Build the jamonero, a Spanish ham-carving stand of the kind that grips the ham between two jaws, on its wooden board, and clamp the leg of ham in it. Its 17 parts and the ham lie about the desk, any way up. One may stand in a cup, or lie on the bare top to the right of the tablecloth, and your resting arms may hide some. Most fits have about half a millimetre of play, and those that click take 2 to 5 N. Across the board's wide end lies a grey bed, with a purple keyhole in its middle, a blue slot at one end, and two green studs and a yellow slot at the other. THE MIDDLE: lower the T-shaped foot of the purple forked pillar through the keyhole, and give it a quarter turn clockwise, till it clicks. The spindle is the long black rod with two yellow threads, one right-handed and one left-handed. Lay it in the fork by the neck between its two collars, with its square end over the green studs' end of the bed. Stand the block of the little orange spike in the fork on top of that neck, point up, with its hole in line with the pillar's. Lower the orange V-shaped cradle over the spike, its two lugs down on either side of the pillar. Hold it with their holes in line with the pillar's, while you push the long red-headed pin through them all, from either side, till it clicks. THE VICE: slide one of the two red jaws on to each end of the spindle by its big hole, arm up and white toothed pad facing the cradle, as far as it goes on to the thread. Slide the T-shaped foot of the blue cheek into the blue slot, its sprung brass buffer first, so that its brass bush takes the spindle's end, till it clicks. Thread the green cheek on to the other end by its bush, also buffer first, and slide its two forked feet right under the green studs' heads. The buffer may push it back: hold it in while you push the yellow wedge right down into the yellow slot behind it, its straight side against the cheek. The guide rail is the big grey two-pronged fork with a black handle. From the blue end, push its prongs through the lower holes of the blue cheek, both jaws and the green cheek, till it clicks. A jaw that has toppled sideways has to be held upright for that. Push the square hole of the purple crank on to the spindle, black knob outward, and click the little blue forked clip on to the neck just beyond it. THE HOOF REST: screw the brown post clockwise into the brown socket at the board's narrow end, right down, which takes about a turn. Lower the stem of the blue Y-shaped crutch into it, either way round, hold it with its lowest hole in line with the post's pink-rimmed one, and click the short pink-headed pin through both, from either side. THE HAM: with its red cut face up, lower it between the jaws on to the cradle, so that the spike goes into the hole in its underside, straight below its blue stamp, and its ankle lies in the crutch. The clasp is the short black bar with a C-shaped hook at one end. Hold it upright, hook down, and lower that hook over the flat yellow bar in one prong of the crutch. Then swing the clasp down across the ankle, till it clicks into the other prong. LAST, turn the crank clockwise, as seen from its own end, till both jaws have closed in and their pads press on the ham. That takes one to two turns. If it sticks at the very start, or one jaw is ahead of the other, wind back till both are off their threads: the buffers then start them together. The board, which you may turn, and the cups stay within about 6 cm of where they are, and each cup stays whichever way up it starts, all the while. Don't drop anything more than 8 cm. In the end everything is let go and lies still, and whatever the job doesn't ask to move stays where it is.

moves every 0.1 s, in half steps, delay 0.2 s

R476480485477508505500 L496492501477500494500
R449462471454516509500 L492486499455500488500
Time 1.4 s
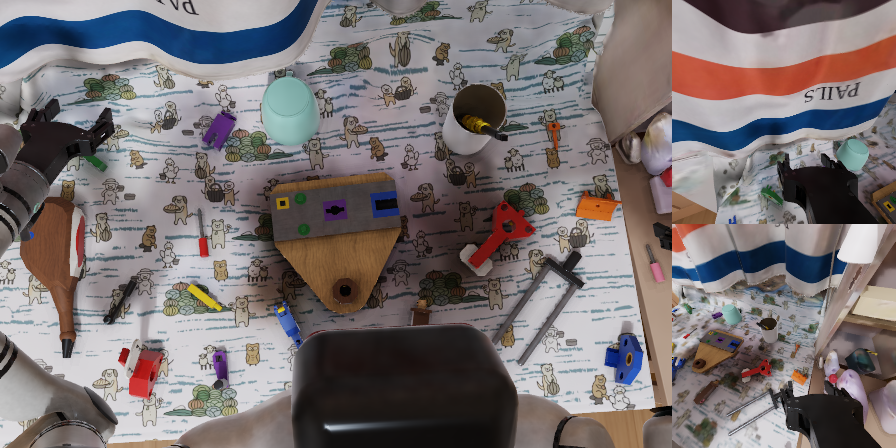C578 R609687291475583550589500545064e617654216 L419686325513558580599501483064e428673230

R420476467450510503500 L500482494450502493500
R401504462451510501500e541422568 L516494480448502492500
R390528463453510500500e526432569 L533510455446502491500
R395536467456512497500 L544518437448500492500
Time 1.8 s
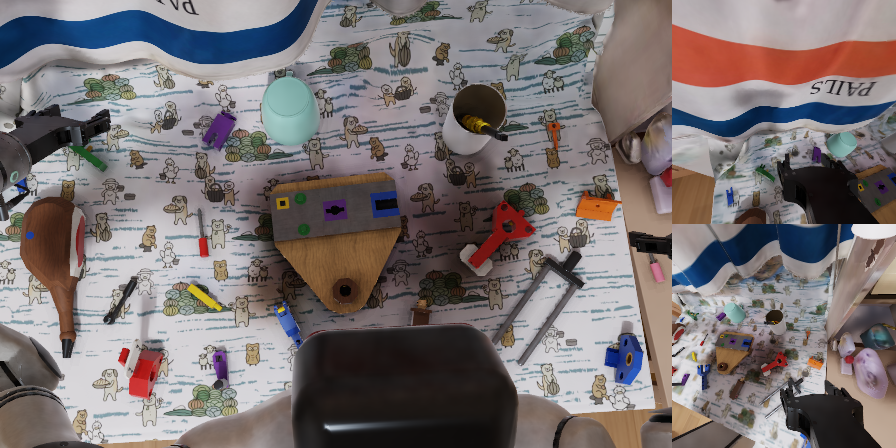C578 R596684285473593526594519529064e624645228 L420686323519579559598487486064e416662243

R394544475457512495500 L554524415451498495500e486466522
R392548480455514495500 L557524401455498496500e487482506
R432528495475506499500e477490575 L548522390461500497500
R473506503e499478521 L547520387465500498500
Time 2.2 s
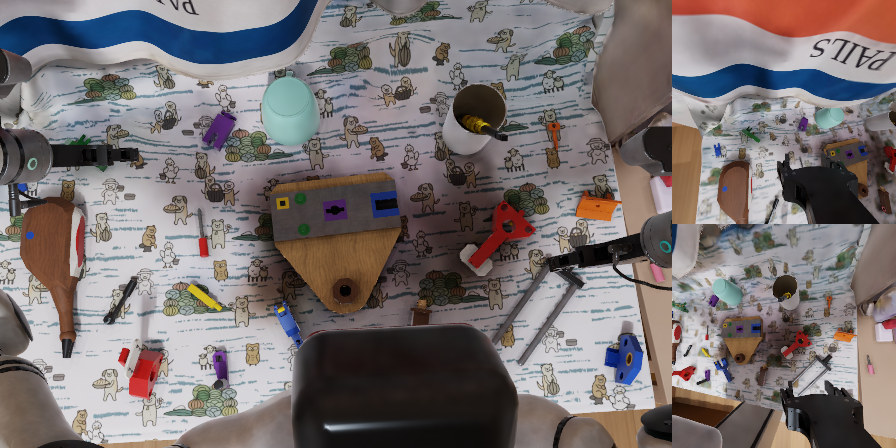C578 R577692277476597499596524512064e625638243 L428689312523592531597478495064e413653253

R503498503 L542518383468500499500
L537514384473500499500
L536510383475500499500
L534508382477500500500
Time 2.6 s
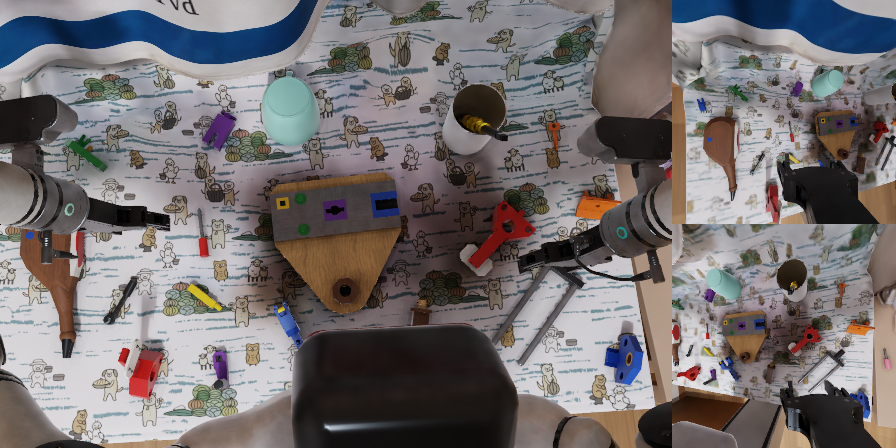C578 R568695276476596489597525507064e623636252 L440694286525597504597475503064e408651248

L519506430487500502500e477484470
Re504486499 L502502475e477478481
Re504486499
hold
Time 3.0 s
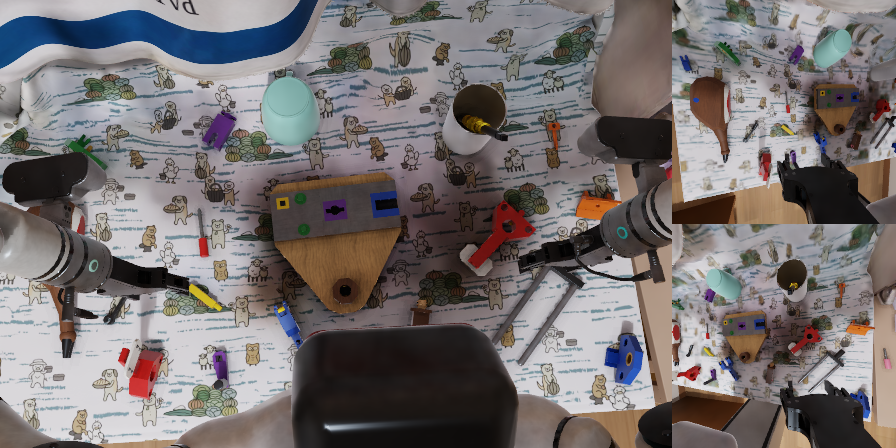C578 R568695276476596489597525507064e623636252 L445695268525597492597476506064e403649242

hold
hold
L555518501513506481477
L609536503528510463477
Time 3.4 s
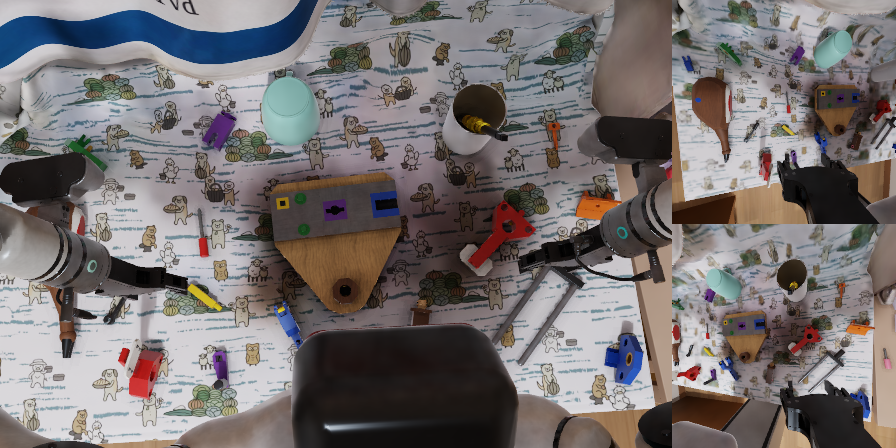C578 R568695276476596489597525507064e623634252 L445695268524597492597476507064e402648241

L632544516537510456484e538582399
L630544530540506455500e560582386
L613544551545502459500
L603544569548498462500
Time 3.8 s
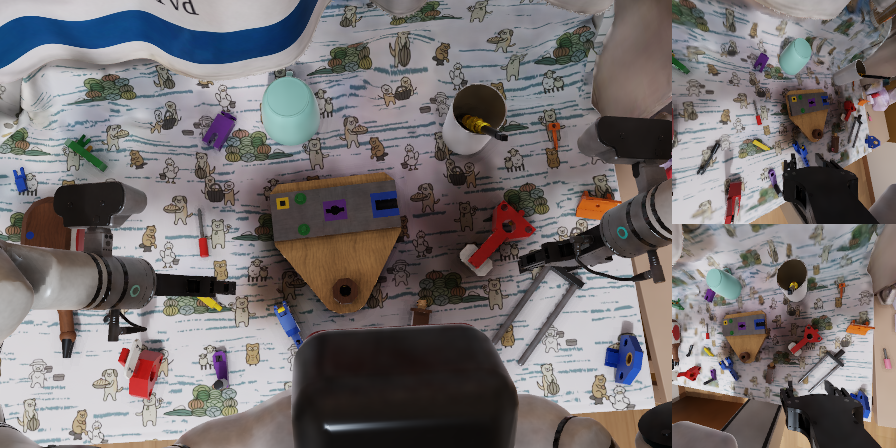C578 R568695276476596489597525507064e623634252 L465702271546588509589455491042e409660226

L570546595553492470500
L543546611555488477500
L500548619554484492500
L470548619552484502500e531508492
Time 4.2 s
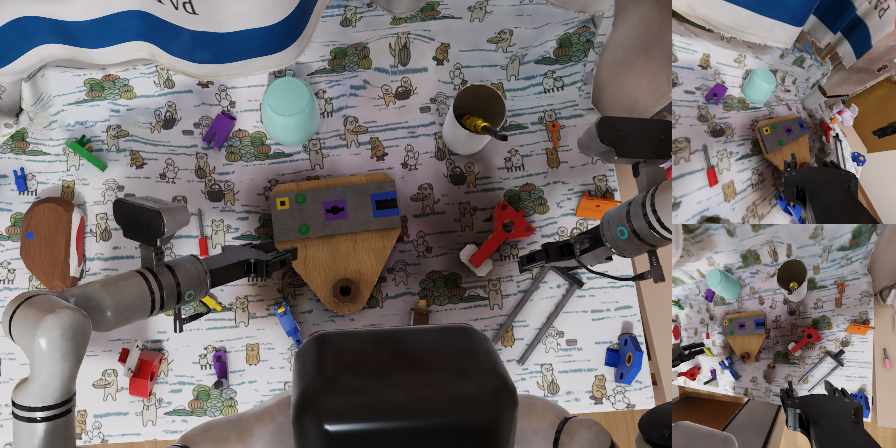C578 R568695276476596489597525507064e623634252 L483711287565566538576444468042e427673207

L439548610547486511500e499502508
L416548597543486517500
L402546584541488523500
L400546572537490526500
